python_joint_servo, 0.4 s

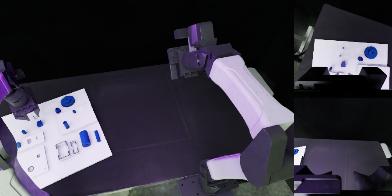R joints 0 72 70 -40 0 0, 336 -249 222, 74 1 -67, 0 -100 -1, 73. L joints 12 107 84 -45 -2 -5, 387 330 85, 35 12 -93, 29 -96 -1, 32. Camera -131 8 719, 61 -16 -78, -25 -97 0
right.servo_j([0.005, 1.255, 1.224, -0.706, -0.006, 0.006])
right.gripper.move(0.073)
left.servo_j([0.201, 1.865, 1.459, -0.786, -0.042, -0.094])
left.gripper.move(0.032)

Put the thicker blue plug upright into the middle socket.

left.servo_j([0.177, 1.540, 0.988, -0.260, -0.090, -0.097])
